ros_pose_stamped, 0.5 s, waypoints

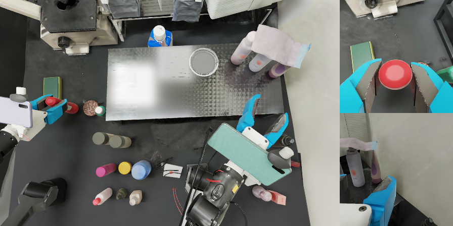R 192 -464 297, 69 -67 -26, -70 -72 0, 74. L 313 196 132, 65 -19 -74, -29 -96 -1, 41. Camera 120 -193 855, 15 0 -99, -10 -100 -1
right_pose: {position: {x: 0.1921, y: -0.4637, z: 0.2970}, orientation: {x: 0.735, y: -0.298, z: 0.564, w: 0.229}}
right_gripper: {position: 0.0736}
left_pose: {position: {x: 0.3128, y: 0.1959, z: 0.1317}, orientation: {x: 0.922, y: -0.138, z: 0.358, w: 0.048}}
left_gripper: {position: 0.0415}

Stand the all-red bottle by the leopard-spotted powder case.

right_gripper: {position: 0.0738}
left_pose: {position: {x: 0.3161, y: 0.1989, z: 0.1126}, orientation: {x: 0.926, y: -0.129, z: 0.353, w: 0.047}}
left_gripper: {position: 0.0702}
